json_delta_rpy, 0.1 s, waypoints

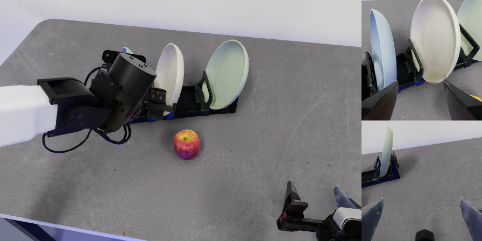R 236 -268 133, 97 14 -19, 10 -98 -19, 88. L 371 88 184, 80 -1 -61, -4 -100 -4, 52. Camera -27 -59 615, 62 10 -78, 16 -99 0

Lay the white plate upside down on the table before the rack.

{"left": {"position": {"x": 30.5, "y": -42.6, "z": 1.2}, "rotation": {"roll": 0.4, "pitch": 5.4, "yaw": -0.3}, "grip": 0.52}}
